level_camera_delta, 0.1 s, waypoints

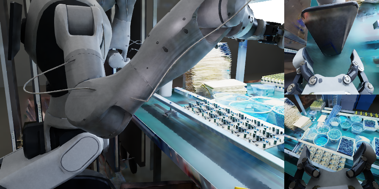R 321 8 679, 74 24 63, 65 0 -76, 126. L 52 241 1374, 80 50 34, 30 16 -94, 111. Camera 334, 0 23 97, 100 0 0

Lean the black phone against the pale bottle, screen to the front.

L476482489499500500501
